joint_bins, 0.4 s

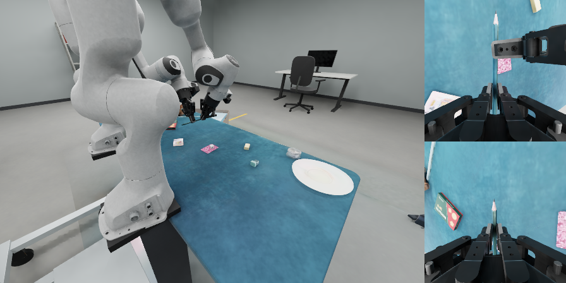R joints 38 3 -13 -144 56 140 -70, 395 19 145, -11 53 -84, 3 -85 -53, 7. L joints -34 -10 8 -161 -66 150 -13, 334 36 140, 1 -53 -85, 2 -85 53, 6. Camera -63 -669 450, 53 70 -49, 80 -60 0

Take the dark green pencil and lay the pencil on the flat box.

127 128 129 127 129 129 126 119 129 128 127 128 127 128 129 0
